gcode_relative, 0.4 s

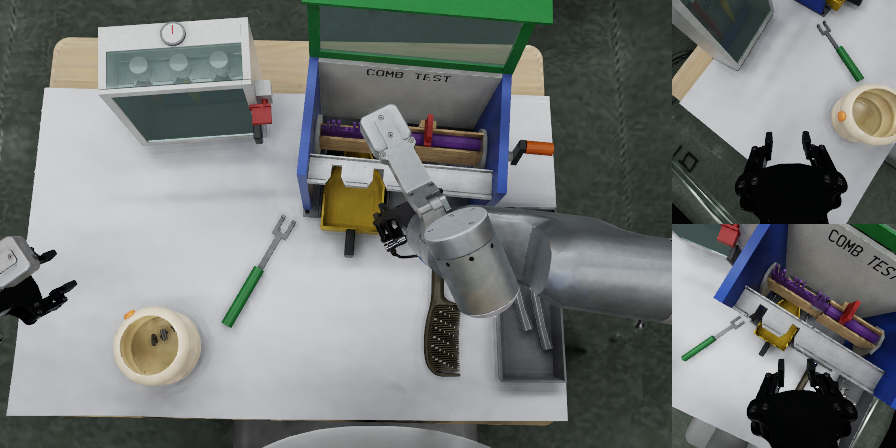R 383 -37 209, 43 17 -89, 46 -89 6, 30. L 300 400 168, 45 -44 -78, -81 -58 -14, 39. Camera 176 40 1036, 22 0 -98, 1 -100 0

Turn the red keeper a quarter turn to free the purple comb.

T1 G91 G1 X46.9 Y-21.8 Z4.6 A3.8 B-4.8 C-15.2 S27.6
T2 G91 G1 X0.0 Y0.0 Z0.0 A0.0 B0.0 C0.0 S40.3
